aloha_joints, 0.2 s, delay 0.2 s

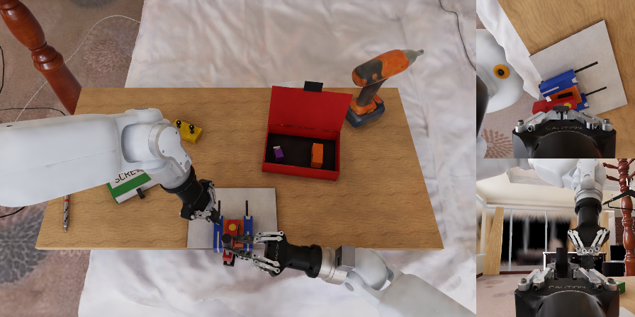R joints -30 35 -37 101 59 30 -41, 359 29 266, 9 98 18, 100 -10 0, 22. L joints -70 -63 117 -99 113 -2 -51, 413 57 231, -15 -39 -91, 93 -37 0, 0. Camera 147 -7 987, 50 3 -87, 6 -100 -1
[-1.217, -1.102, 2.049, -1.727, 1.978, -0.032, -0.882, 0.00, -0.523, 0.610, -0.646, 1.765, 1.035, 0.526, -0.721, 0.22]

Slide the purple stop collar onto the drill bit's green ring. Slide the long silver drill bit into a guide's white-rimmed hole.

[-1.219, -1.098, 2.052, -1.729, 1.981, -0.031, -0.883, 0.00, -0.532, 0.607, -0.635, 1.772, 1.027, 0.514, -0.711, 0.41]
